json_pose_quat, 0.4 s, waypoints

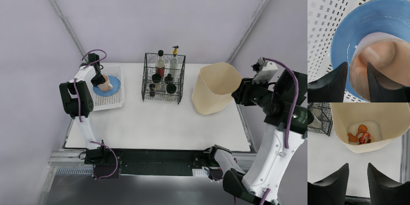R 210 -330 363, 84 8 -53, 9 -100 0, 28. L 466 413 86, 37 38 -85, 63 -77 -7, 30. Camera -123 10 837, 51 2 -86, 2 -100 -1
{"right": {"position": [0.210, -0.330, 0.363], "rotation": [0.024, -0.875, -0.041, -0.482], "gripper": 0.028}, "left": {"position": [0.466, 0.413, 0.086], "rotation": [0.126, -0.908, -0.313, -0.247], "gripper": 0.030}}

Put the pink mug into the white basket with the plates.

{"right": {"position": [0.210, -0.330, 0.362], "rotation": [0.025, -0.875, -0.041, -0.482]}, "left": {"position": [0.438, 0.409, 0.178], "rotation": [0.095, -0.917, -0.223, -0.316]}}
